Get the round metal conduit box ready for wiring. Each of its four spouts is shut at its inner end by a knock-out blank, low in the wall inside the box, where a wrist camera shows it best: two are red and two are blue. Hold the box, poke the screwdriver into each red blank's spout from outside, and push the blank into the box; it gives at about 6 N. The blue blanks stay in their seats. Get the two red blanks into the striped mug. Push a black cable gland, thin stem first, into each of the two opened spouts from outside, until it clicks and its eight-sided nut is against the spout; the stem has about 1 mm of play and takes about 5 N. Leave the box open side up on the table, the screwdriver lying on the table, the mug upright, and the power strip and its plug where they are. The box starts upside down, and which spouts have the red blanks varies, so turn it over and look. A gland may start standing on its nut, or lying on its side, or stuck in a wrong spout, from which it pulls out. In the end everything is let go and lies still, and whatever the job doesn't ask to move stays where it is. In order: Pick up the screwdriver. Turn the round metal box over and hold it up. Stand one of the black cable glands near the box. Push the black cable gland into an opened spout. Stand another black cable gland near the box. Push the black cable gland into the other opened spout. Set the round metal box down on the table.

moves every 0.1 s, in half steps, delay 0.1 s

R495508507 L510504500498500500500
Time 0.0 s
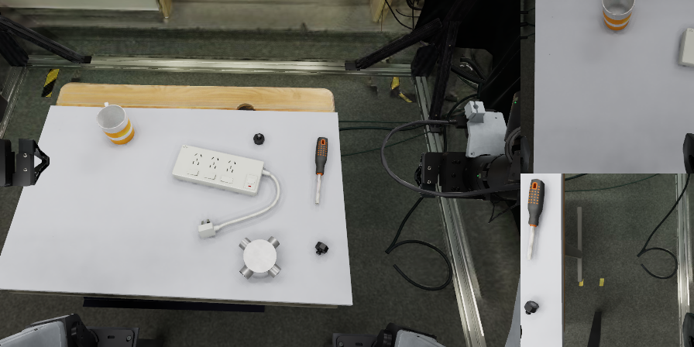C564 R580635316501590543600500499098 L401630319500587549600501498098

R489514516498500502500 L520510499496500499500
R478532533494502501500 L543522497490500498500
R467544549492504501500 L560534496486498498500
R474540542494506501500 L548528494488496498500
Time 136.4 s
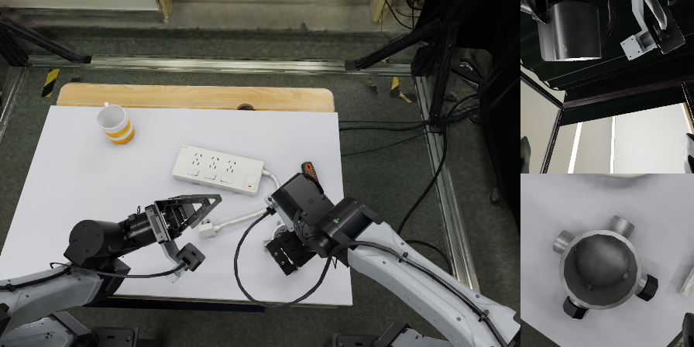C564 R521680300486597520577498563098 L482643307591476532508590544097

hold
hold
hold
hold
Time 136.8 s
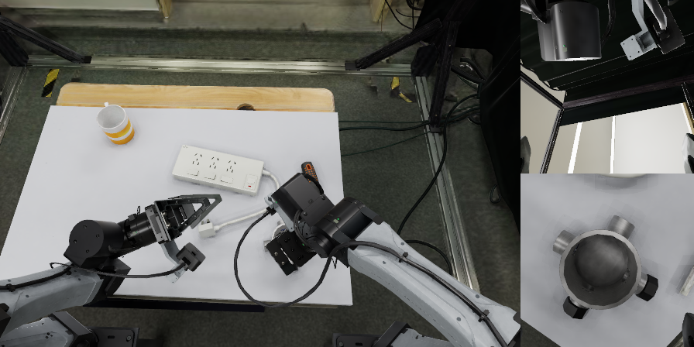C564 R521680300486597520577498563098 L482643307591476532508590544097

hold
hold
hold
hold
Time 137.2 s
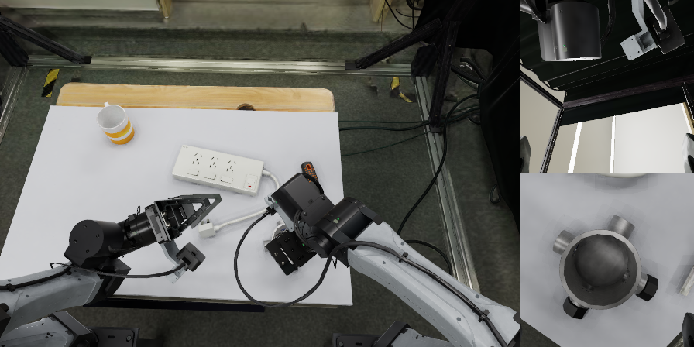C564 R521680300486597520577498563098 L482643307591476532508590544097

done
